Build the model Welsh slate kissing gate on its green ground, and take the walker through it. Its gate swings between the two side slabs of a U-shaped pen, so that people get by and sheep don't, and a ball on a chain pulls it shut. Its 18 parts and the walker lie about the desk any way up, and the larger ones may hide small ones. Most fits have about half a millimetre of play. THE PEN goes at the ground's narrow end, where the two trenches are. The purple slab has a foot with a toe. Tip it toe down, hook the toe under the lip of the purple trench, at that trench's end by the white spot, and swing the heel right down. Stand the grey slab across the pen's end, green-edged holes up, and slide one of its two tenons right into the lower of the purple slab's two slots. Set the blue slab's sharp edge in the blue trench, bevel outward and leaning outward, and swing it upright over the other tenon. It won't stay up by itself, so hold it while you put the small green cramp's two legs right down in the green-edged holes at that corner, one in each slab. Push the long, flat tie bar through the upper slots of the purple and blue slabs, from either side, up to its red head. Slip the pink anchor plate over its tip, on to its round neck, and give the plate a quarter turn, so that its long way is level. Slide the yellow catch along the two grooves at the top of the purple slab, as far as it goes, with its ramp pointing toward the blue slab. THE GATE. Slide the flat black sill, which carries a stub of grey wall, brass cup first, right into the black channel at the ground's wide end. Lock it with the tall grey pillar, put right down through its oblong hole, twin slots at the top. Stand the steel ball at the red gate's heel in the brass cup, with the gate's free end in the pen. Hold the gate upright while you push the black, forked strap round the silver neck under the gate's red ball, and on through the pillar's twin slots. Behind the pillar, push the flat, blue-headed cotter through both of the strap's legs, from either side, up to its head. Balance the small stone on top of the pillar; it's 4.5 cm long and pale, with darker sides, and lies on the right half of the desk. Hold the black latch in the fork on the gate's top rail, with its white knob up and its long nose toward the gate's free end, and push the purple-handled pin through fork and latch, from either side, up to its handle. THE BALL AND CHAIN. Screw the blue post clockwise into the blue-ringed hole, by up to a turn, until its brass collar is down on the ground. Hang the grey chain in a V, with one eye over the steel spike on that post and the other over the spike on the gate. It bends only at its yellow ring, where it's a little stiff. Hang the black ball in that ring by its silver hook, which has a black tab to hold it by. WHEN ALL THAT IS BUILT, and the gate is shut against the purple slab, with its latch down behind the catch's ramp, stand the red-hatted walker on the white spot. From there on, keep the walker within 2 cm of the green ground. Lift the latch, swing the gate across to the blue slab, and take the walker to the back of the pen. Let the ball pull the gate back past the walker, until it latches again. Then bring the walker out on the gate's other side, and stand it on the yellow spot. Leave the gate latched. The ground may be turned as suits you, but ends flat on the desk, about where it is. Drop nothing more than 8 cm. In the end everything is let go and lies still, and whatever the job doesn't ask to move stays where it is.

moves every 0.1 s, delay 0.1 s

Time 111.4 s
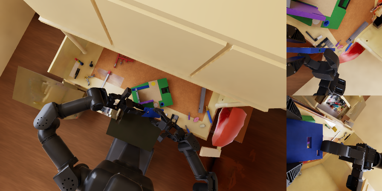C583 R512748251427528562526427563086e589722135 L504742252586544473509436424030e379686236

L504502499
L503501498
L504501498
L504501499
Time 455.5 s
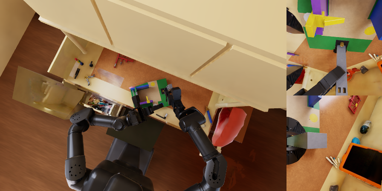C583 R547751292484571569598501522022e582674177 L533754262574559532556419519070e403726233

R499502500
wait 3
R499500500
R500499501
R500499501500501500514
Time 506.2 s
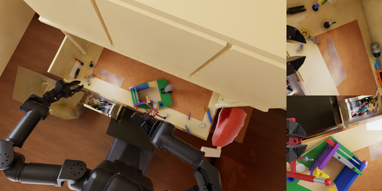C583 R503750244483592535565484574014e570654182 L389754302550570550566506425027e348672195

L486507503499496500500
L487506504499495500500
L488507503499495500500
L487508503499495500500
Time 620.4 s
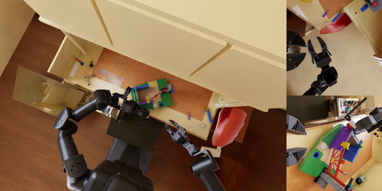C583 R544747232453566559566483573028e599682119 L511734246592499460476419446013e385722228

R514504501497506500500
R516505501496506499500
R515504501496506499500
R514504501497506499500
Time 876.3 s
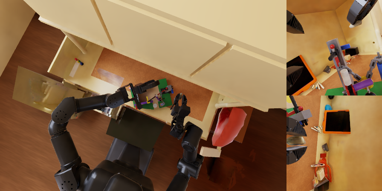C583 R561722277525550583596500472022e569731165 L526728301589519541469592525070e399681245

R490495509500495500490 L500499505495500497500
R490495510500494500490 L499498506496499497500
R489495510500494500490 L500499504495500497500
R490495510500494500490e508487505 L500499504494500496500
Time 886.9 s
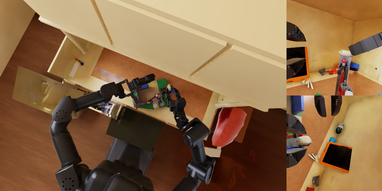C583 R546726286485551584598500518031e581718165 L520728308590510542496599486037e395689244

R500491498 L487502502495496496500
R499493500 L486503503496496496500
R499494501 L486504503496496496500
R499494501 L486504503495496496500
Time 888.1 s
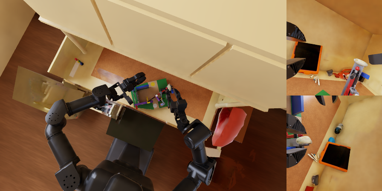C583 R546724285485550585598500518031e581718164 L504731312585505553514594468037e384695239

L486504503497497497500
L487504502497498498500
L486503502497498498500
L485503503497497497500
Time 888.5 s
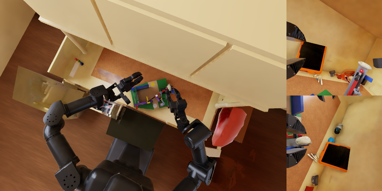C583 R546724285485550585598500518031e581718164 L499732313583504556519592465037e382695237

L485504503496497497500
L486504502496497498500
L486503502497497498500
L486503503497498498500e491506493
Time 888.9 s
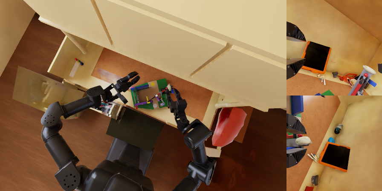C583 R546724285485550585598500518031e581718164 L493734314580504559524589461037e378696235

L487503503497498498500e492507493
L486503503497497498500
L485503502497497498500
L485503502498498497500
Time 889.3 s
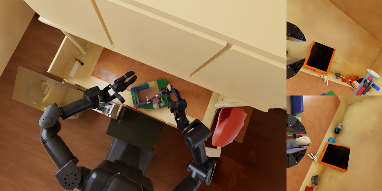C583 R546724285485550585598500518031e581718164 L488735315578504562528586458037e375697232

L486503503497498497500
L484505504497497498500
L484503503497497498500
L485504503497498498500
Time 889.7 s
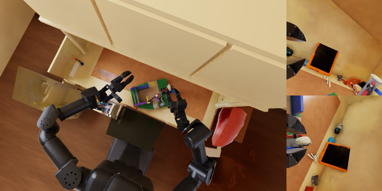C583 R546724285485550585598500518031e581718164 L482736316576504564533583456037e373698230

L487503502498498498500
L485504503497497499500
L485504503497498498500
L486504502497498498500
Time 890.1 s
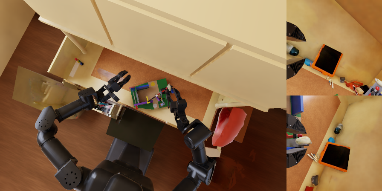C583 R546724285485550585598500518031e581718164 L476737317575504566537580454037e371698229

L484505503497497498500
L484504503498498498500
L485504503498498498500
L484505503497497499500
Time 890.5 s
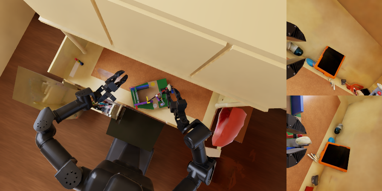C583 R546724285485550585598500518031e581718164 L471738318573504568541577452037e369698227

L485504502497497499500
L486504502497498498500
L486505502497498498500
L484506503497498499500
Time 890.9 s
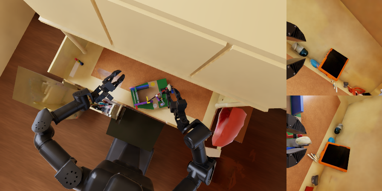C583 R546724285485550585598500518031e581718164 L465739319570504571545574450037e367697225

L485505502497498499500e494504493
L484504503498497498500e494504493
L484504503498497498500
L485505502497498498500
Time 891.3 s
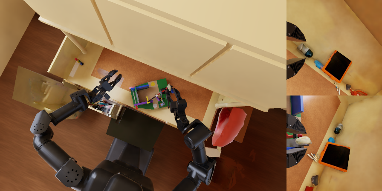C583 R546724285485550585598500518031e581718164 L459741320568505573549571449037e365698223

L485503502497498498500
L485504503498498499500
L485504503498498499500
L484505502497497498500
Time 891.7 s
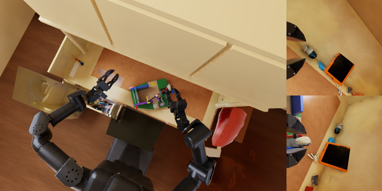C583 R546724285485550585598500518031e581718164 L454742321566506575552568448037e363698221

L484505502497497498500
L485505502497498499500
L485505502497498499500
L484504503498498498500
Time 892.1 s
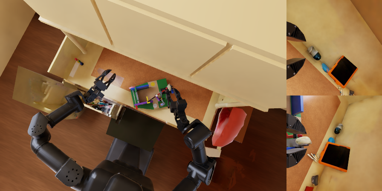C583 R546724285485550585598500518031e581718164 L448743322564507577556564447037e362698220

L485505502498498498500
L484505502497497499500
L485505502497498499500
L486504502498498498500
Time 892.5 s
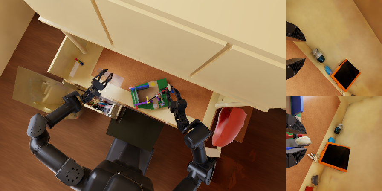C583 R546724285485550585598500518031e581718164 L442745323562508578559561447037e361697218

L484505502498497498500
L484505502497497499500
L484505502497498499500
L485504502498498498500
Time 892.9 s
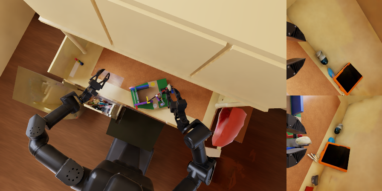C583 R546724285485550585598500518031e581718164 L436746324559509580563557447037e360697217

L485505502498497498500
L485505502497497499500
L484504502497498499500
L484504502498498498500
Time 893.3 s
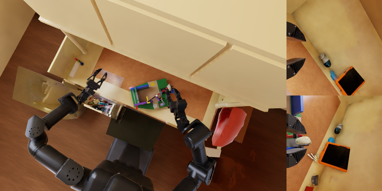C583 R546724285485550585598500518031e581718164 L431747325557510582566553447037e359697216

L484505502498497498500
L485505501497497499500
L485504502497498498500
L485504502497498498500
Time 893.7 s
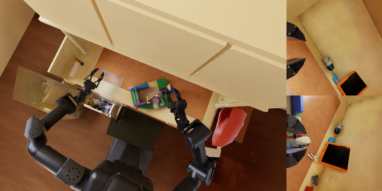C583 R546724285485550585598500518031e581718164 L425748326554511583570549448037e358696215

L485505502498498499500
L485504501498498498500
L484505501497497498500
L484505502497497499500
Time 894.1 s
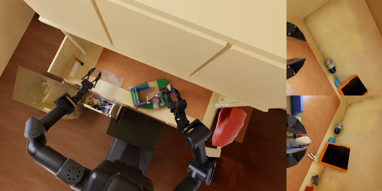C583 R546724285485550585598500518031e581718164 L419750327552512585573545449037e358696214

L485504502498497498500
L485504502498497498500
L485505501497497498500
L484504501497497498500
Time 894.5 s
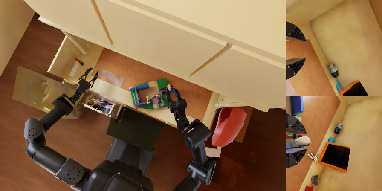C583 R546724285485550585598500518031e581718164 L413751328549513586577541451037e357696214

L485504501498498499500
L485504502498498499500
L485504502497497498500
L484504502497497498500
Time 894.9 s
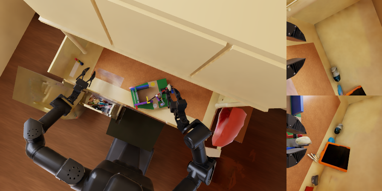C583 R546724285485550585598500518031e581718164 L408752329546515588580537452037e357696213

L485505501497497498500
L484504501498497498500
L485504501498497498500
L484505502497497498500
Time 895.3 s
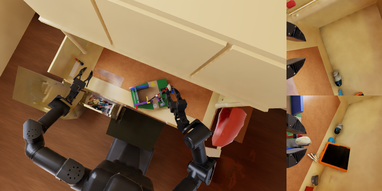C583 R546724285485550585598500518031e581718164 L402754330543516589583532454037e356696212

L486504502497497498500
L485504502498496498500
L485504502497496497500
L485505501497497497500
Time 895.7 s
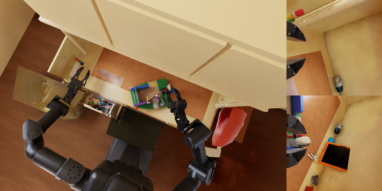C583 R546724285485550585598500518031e581718164 L396755331539518590586527458037e356696212

L485504502497497497500
L485504502497496497500
L485504502497496498500
L486504501497497498500
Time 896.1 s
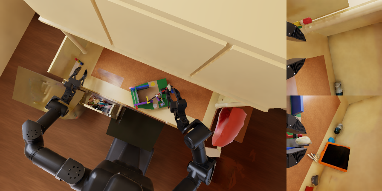C583 R546724285485550585598500518031e581718164 L390756332535520592590521461037e355696211

L485504502497496497500
L485504503497495497500
L486504503497495497500
L487503502498495497500
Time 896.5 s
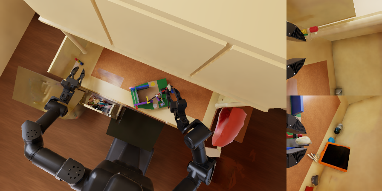C583 R546724285485550585598500518031e581718164 L385758333530522593593515466037e355695211

L488503502498496497500
L489503502498497497500
L492502502498498498500
L494502502498497498500
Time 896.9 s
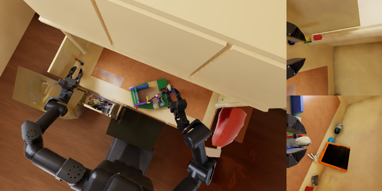C583 R546724285485550585598500518031e581718164 L380759334526524594595510471037e355695211

L494502503498496498500
L494501503499496498500
L495500504499497497500
L497500503499497497500
